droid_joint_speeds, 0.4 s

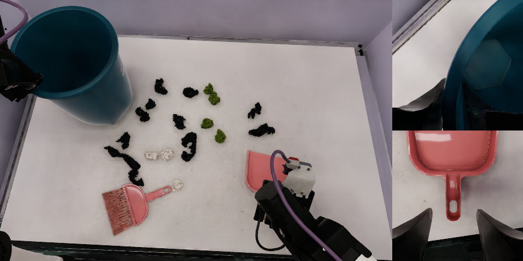R joints 41 64 43 -50 22 47, 186 -199 94, 48 -10 -87, -18 -98 1, 59. L joints 7 104 105 -56 -21 -36, 432 407 235, 48 44 -76, 75 -66 9, 17. Camera 147 2 763, 34 1 -94, 4 -100 1

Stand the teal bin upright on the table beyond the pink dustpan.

[0.00, 0.00, 0.00, 0.00, 0.00, 0.00, 0.29, -0.01, 0.08, 0.53, -0.47, -0.01, -0.01, 1.00]
